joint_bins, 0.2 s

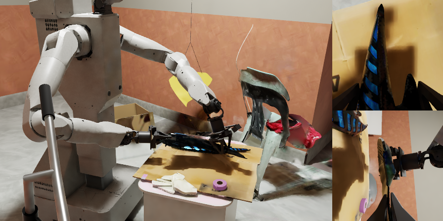R joints -20 -54 74 111 35 -39 -30, 481 -108 133, 94 35 -1, 0 1 100, 5. L joints 69 12 -92 -58 117 38 -40, 748 -88 106, 37 -17 -91, -26 -96 8, 73. Camera 960 -1448 791, -33 88 -34, 94 35 0

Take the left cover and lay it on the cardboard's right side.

128 128 128 128 128 128 128 0 128 127 128 128 129 129 127 245
